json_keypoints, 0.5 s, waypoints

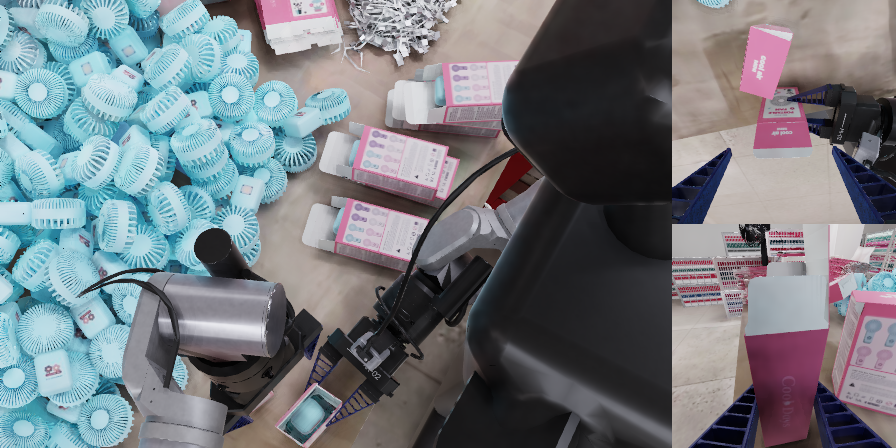R 185 224 73, 21 97 -14, 98 -21 0, 47. L 236 232 226, -14 3 -99, -21 -98 0, 103. Camera 129 268 1113, 16 -27 -95, -86 -51 0
{"right": {"points": [159.8, 107.9, 90.6, 152.1, 231.1, 73.3, 217.7, 216.9, 73.5]}, "left": {"points": [252.6, 228.5, 344.3, 222.9, 171.8, 225.7, 248.5, 291.9, 225.4]}}

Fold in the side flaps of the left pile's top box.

{"right": {"points": [159.7, 106.9, 89.5, 173.3, 225.3, 71.5, 194.9, 220.8, 71.7]}, "left": {"points": [252.5, 228.6, 344.3, 222.7, 171.6, 225.7, 248.4, 292.2, 225.4]}}
